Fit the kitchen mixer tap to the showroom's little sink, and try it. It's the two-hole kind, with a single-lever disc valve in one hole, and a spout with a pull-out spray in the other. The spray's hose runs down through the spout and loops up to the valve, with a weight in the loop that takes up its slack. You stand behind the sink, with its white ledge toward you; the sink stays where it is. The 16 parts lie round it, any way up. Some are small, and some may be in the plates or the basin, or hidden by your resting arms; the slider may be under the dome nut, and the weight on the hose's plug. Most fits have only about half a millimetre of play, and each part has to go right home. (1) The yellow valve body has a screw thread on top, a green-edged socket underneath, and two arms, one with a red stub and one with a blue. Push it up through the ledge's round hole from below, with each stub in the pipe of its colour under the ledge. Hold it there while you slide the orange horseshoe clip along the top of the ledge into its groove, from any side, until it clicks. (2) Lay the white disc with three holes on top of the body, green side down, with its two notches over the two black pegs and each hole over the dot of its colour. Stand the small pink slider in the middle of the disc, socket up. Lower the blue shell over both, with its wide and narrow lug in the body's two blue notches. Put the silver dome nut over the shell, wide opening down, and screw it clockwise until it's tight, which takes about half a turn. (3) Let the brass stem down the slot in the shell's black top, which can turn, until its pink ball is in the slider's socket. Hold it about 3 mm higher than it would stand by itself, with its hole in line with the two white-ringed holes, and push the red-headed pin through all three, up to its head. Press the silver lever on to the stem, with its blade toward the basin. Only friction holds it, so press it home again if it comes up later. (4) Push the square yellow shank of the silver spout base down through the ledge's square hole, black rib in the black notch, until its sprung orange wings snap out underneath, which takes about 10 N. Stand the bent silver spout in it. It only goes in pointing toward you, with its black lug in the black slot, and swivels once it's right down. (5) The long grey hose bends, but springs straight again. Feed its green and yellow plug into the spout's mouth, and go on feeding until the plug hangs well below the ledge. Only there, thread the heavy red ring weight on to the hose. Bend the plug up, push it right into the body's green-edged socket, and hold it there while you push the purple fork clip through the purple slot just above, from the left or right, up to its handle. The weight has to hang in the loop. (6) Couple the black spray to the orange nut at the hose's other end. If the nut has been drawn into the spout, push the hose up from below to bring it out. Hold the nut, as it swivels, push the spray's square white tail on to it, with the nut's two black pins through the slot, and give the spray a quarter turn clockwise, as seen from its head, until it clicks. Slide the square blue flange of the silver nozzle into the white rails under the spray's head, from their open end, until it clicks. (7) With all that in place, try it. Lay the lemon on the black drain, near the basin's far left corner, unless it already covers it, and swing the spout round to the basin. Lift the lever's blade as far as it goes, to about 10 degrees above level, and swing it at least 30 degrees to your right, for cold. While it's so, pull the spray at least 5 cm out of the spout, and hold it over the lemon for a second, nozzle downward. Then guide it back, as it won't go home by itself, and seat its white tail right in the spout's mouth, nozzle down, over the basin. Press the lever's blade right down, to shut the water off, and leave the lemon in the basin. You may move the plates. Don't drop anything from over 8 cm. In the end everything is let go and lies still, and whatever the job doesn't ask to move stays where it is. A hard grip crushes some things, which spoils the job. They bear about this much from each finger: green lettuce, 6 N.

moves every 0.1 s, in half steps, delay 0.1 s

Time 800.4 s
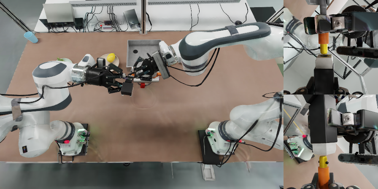C570 R483632321410533470455434561015e648582313 L488615306598504482514423562028e329576258

L510494495
L510494495
L510494495
L510494495
L508494495
L507496497
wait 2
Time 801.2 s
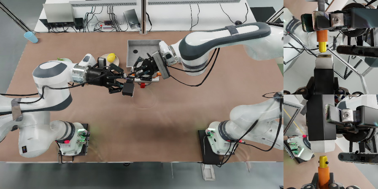C570 R483632321410533470455434561015e648582313 L489614305598505482515423561028e330576259

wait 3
L497500501497496498490
L497502501495494497490
L496504500496492495490
L494508499497494493490
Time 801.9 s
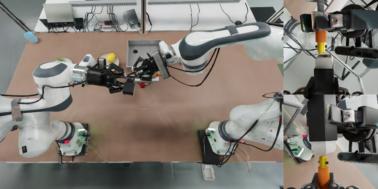C570 R483632321410533470455434560015e648582313 L489613306599503484513424563028e330576259

L490510497498496496490
L491512495
L490510494
L491508495
